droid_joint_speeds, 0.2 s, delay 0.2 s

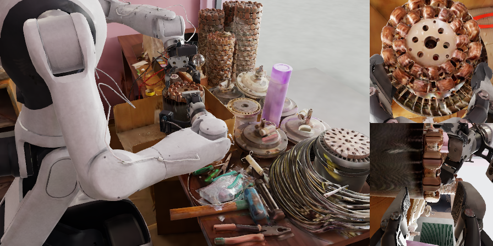R joints -79 -51 70 -93 -148 5 -62, 364 -88 189, 16 99 -7, 0 7 100, 59. L joints 23 -50 -16 -92 32 -49 -31, 385 13 190, -11 -74 -67, -99 15 -1, 105. Camera -19 -911 720, 33 75 -57, 91 -41 -1

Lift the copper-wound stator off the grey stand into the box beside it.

[0.00, 0.00, 0.00, 0.00, 0.00, 0.00, 0.00, 0.51, -0.01, -0.10, 0.02, 0.01, -0.03, 0.08, -0.05, 0.14]
